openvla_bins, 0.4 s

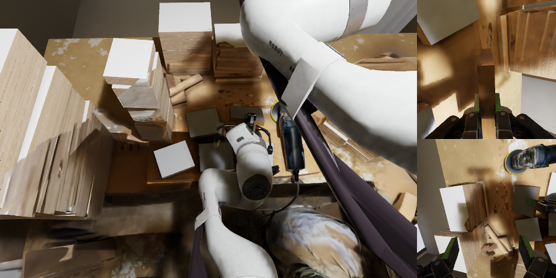R 163 -252 574, 9 4 100, -7 100 -3, 88. L 138 -67 841, 7 -54 84, 10 -83 -54, 20. Camera 822, 2 -38 -92

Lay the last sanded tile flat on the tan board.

128 128 128 128 128 128 255 128 128 127 128 128 128 0
